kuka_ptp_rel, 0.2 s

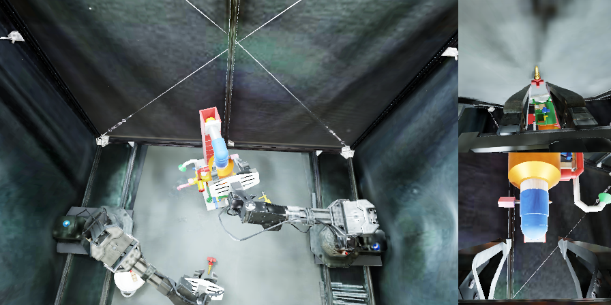R joints 2 9 -22 -58 81 -108, 164 0 401, 83 29 -48, -33 94 0, 61. L joints -32 31 -5 28 76 58, -142 44 54, 49 -9 -87, 19 98 0, 30. Camera -207 7 1226, 44 -2 -90, 4 -100 4

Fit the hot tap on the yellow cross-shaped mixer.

R: GRIP(62.0)
L: PTP_REL {A1 0.19, A2 0.06, A3 0.24, A4 -0.01, A5 -0.16, A6 -0.06}
L: GRIP(29.3)
